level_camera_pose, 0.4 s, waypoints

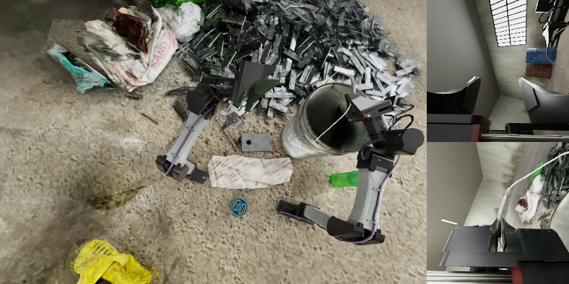R 466 531 304, -38 -19 91, 4 97 23, 6. L 164 419 288, 89 -35 -29, 42 89 19, 87. Camera 1058, 2 97 26, 100 -2 0
R617633326462481591504597523006 L541605322589465471542589519087

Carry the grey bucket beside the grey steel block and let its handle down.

R618635328464483592506598520000
